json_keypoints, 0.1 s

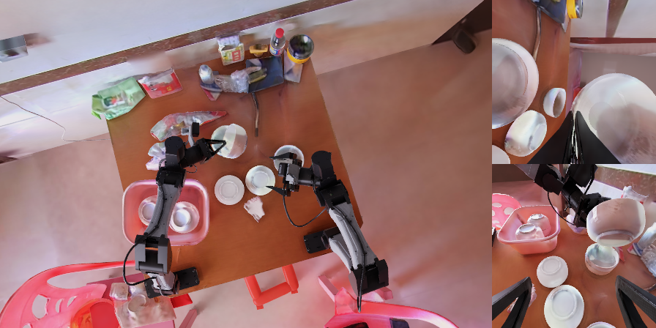R 290 -147 234, 37 86 -36, 92 -39 3, 92. L 433 -13 175, 16 -93 -32, 9 -31 95, 5. Camera 255 -58 1461, 7 -1 -100, -27 -96 -1
{"right": {"points": [245.2, -249.8, 277.8, 238.0, -125.6, 232.7, 341.1, -168.6, 236.3]}, "left": {"points": [414.0, 98.6, 213.3, 434.5, -17.2, 186.2, 432.2, -9.6, 163.0]}}

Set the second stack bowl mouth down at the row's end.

{"right": {"points": [233.4, -256.4, 279.5, 238.9, -127.3, 257.0, 333.6, -174.9, 256.6]}, "left": {"points": [371.8, 91.7, 220.4, 384.8, -27.7, 211.3, 379.1, -25.2, 192.4]}}
